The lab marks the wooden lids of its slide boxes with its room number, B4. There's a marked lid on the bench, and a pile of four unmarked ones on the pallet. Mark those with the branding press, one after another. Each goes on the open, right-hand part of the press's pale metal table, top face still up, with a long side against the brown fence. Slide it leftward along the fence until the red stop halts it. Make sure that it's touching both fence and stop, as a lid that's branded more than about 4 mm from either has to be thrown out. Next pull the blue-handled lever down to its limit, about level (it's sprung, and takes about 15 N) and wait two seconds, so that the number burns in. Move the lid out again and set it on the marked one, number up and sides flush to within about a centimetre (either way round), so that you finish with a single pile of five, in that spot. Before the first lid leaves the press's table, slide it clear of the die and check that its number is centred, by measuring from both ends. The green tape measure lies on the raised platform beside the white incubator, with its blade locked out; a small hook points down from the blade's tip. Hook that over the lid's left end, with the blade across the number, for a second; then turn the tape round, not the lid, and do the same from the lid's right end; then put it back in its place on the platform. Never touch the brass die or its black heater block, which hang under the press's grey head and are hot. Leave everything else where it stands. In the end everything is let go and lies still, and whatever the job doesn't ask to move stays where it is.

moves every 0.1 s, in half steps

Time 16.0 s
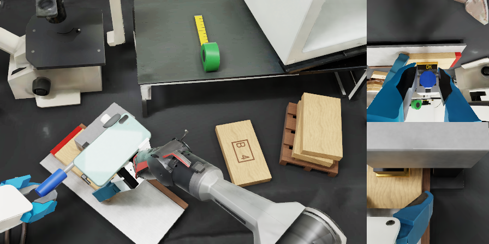C559 R475724349459585534562499578098 L444705334539576552421498562025

L454632450470502519490
L454632450470500519490
L453630449470500519490
L453632449470500519490
L453632449470500519490
L454630450470500519490
L454632450470500519490
L453632449470500519490
L453630449470500519490
L453632449470500519490
L453632449470500519490
L453632449470502519490
L453630449470500519490
L454630450470500519490
L454630450472500517490
L454632450470502519490
L454632450470502519490
L454630450470500519490
L454630450470500519490
L453632449470500519490
L453632449470500519490
L453632449470502519490
L454630450470500519490
L454630450470500519490
L454632450472500517490
L452632450470500519490
L454632450470502519490
L456610451473500515490
L458592455475500515490
L464560461478502511490
L469530467482502509490
L479504474484502506490
L484482484489498502490
L493460496496494499490
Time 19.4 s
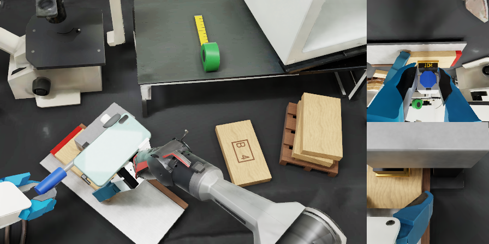C559 R475724349459585534562499578097 L444702334540577550422499563025

L502444508501490496490
L508434517504490493490
L515430525507490493490
R515494486502500504490 L520428531510492492490
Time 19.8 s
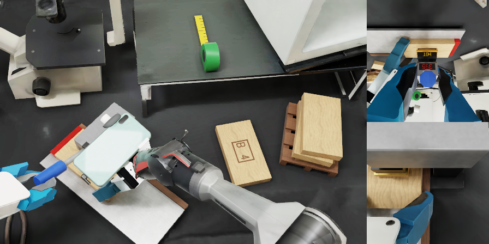C559 R475724349459585534562499578097 L446693336540575553420500560025

R527486470504500505490 L523426537512494489490
R549486442 L527430538512496489490
R568486418 L529434539512498489490
R572488404 L522450532510498490518
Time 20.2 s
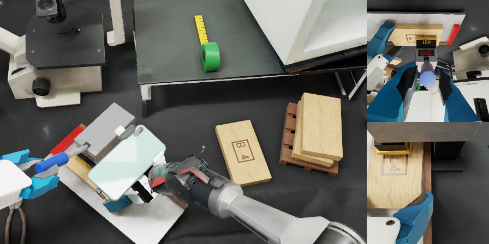C559 R484724341458584535564499577097 L448684340541571557420499559027

R570488400 L516464526508498491518
R566486400 L510482517504498493512
R565486397 L502496511
R562488402 L500498510
